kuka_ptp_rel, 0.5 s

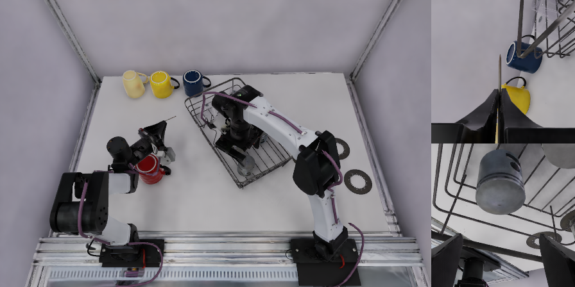R joints 41 120 113 -85 0 -14, 278 -72 142, -2 -1 -100, 82 -58 -1, 76. L joints 1 87 21 65 47 68, 376 207 177, 69 -72 0, -27 -26 -93, 2. Camera -156 7 954, 51 3 -86, 0 -100 -3

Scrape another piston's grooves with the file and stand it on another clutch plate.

R: PTP_REL {A1 -0.04, A2 -0.26, A3 -0.19, A4 0.21, A5 0.00, A6 -0.34}
R: GRIP(76.5)
L: GRIP(0.0)
